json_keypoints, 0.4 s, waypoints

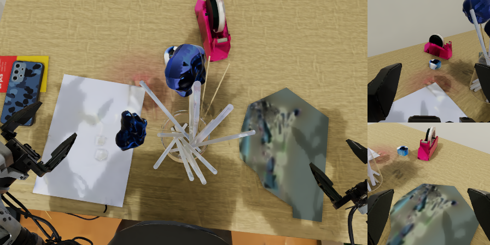R 227 -280 189, 76 57 -32, 60 -80 2, 82. L 221 241 216, 82 -57 -3, -57 -82 -1, 82. Camera 149 19 701, 20 -1 -98, 12 -99 4
{"right": {"points": [136.5, -348.4, 228.1, 196.7, -239.9, 188.0, 258.2, -321.0, 190.3]}, "left": {"points": [121.9, 308.5, 219.4, 191.9, 198.7, 214.9, 249.6, 282.6, 216.3]}}

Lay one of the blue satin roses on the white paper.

{"right": {"points": [146.2, -319.8, 244.3, 190.9, -197.5, 237.6, 265.3, -266.8, 242.5]}, "left": {"points": [88.5, 290.4, 258.6, 128.2, 166.6, 267.3, 204.6, 233.4, 275.2]}}
